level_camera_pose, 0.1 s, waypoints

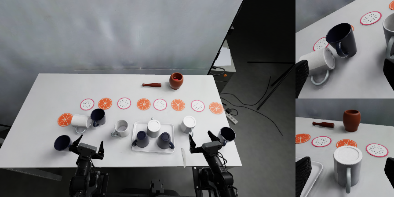R 276 779 283, -20 22 95, 98 0 20, 100. L -287 792 258, 2 36 93, 90 41 -18, 100. Camera 952, 0 84 55, 100 0 0
R569695321480522595598500520100 L428698314502536593590541482100

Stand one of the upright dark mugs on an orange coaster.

L418696314482556581597524505100
